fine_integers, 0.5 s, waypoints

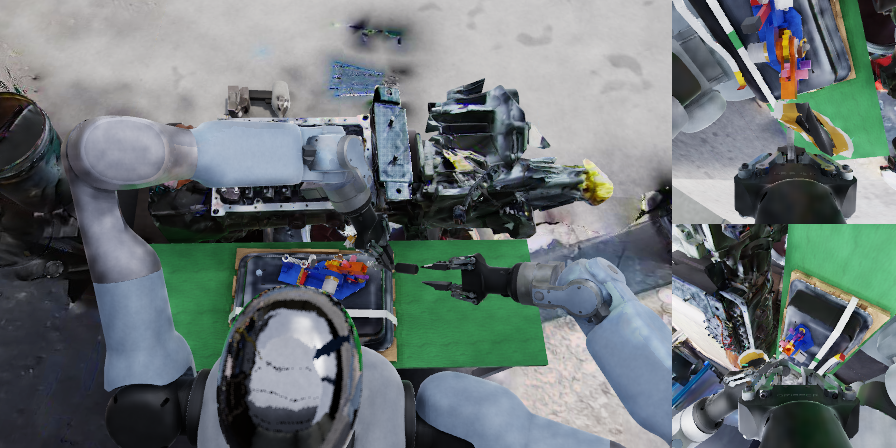R 278 -211 761, 21 79 -58, -84 -16 -51, 28. L 301 -142 729, -40 -46 -79, 89 -41 -21, 11. Camera -28 -38 1726, 38 1 -92, 6 -100 1
27761,-21088,76058,-18578,11959,3565,2835,30089,-14224,72909,23262,16103,-9319,1071

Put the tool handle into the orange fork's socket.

27795,-21109,76099,-18577,11966,3561,2919,29817,-14063,71451,23215,16076,-9425,0
